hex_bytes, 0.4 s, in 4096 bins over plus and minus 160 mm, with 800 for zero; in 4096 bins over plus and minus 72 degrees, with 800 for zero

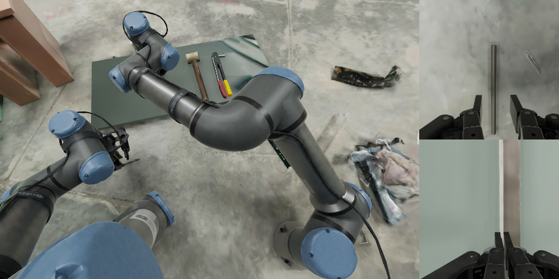R -242 670 629, -4 98 20, 97 -1 25, 3. L -359 706 223, 0 100 0, 38 0 -93, 32. Camera 754, 0 91 41, 100 0 0

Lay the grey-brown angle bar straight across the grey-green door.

7F27FF8297FD7FC800FFF7FE809856800800800A2E
